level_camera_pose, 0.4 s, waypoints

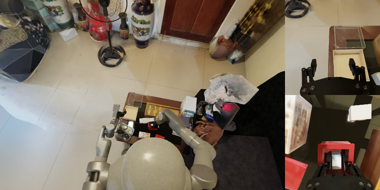R 105 1298 309, -32 95 -1, -6 -1 100, 27. L -172 1172 403, 16 58 80, 98 1 -19, 69. Camera 1350, 1 91 42, 100 -1 0
R526825327468595499494499600027 L457793351516558580598501481069

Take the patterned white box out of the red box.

R526825327468595498493499600021
